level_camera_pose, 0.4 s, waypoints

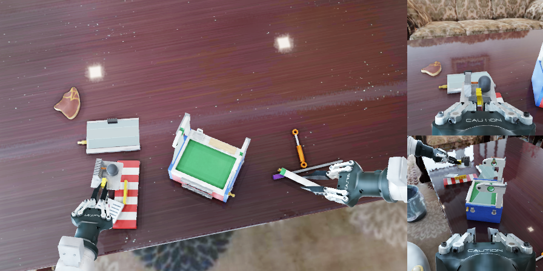R 224 970 264, -74 65 20, 26 0 96, 23. L -237 1064 283, 10 43 90, 99 0 -11, 9. Camera 1148, 0 93 36, 100 0 0
R556743316426565520526500596023 L441766321510543590599500489009

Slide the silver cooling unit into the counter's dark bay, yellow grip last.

L476768307527542586595500470000
